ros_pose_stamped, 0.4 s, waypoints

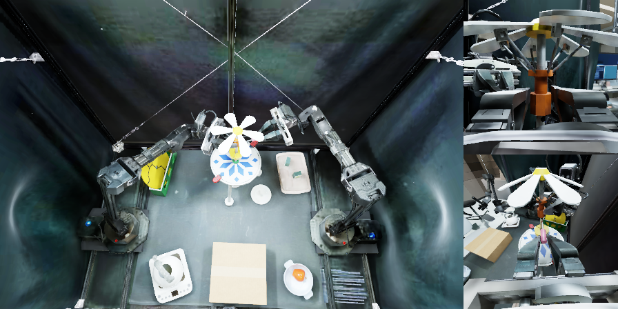R 288 -109 377, -32 91 -27, 94 34 0, 12. L 258 -22 398, -35 -89 29, -93 37 2, 24. Camera -204 -2 1250, 43 0 -90, 1 -100 1
right_pose: {position: {x: 0.2876, y: -0.1095, z: 0.3771}, orientation: {x: -0.461, y: -0.652, z: -0.346, w: 0.493}}
right_gripper: {position: 0.0119}
left_pose: {position: {x: 0.2579, y: -0.0225, z: 0.3977}, orientation: {x: 0.342, y: -0.486, z: 0.446, w: 0.669}}
left_gripper: {position: 0.0238}

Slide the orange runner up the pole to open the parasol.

right_pose: {position: {x: 0.2844, y: -0.0992, z: 0.3683}, orientation: {x: -0.463, y: -0.654, z: -0.339, w: 0.492}}
right_gripper: {position: 0.0000}
left_gripper: {position: 0.0000}
